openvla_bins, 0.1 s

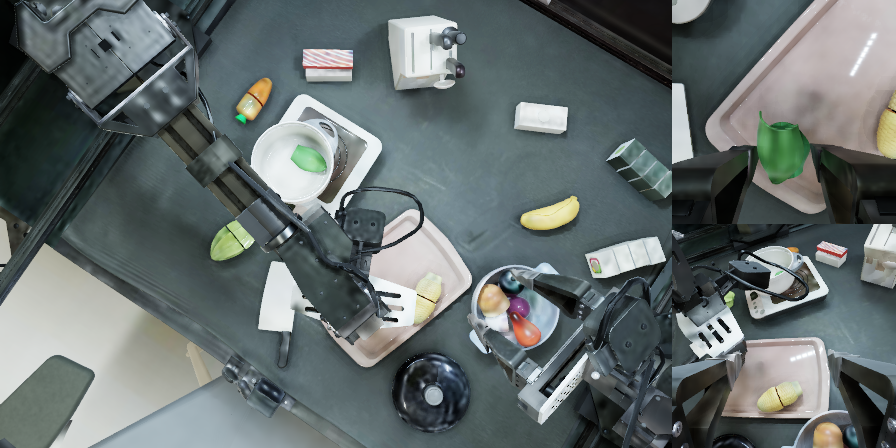R 178 83 520, -63 -50 60, 74 -63 24, 65. L 24 110 673, 5 10 99, 99 12 -7, 36. Camera 731, -1 -10 -99

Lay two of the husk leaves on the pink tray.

128 128 128 128 128 128 255 130 133 131 127 129 128 92
